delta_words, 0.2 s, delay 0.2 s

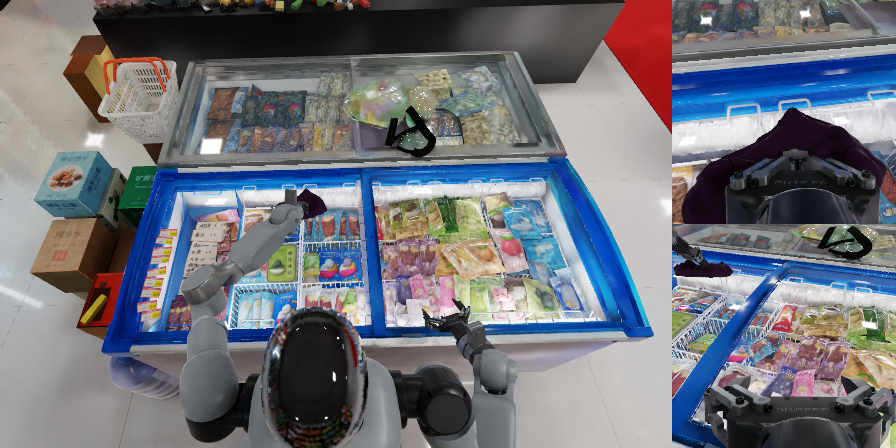R 303 1117 399, -23 57 79, 95 -2 30, 102. L -161 1213 868, 8 69 72, 99 0 -11, 0. Camera 1480, -1 85 53, 100 2 0

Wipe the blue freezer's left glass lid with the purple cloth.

L right 35 down 3 near 65 tipnear 3 cw 4 tipleft 1
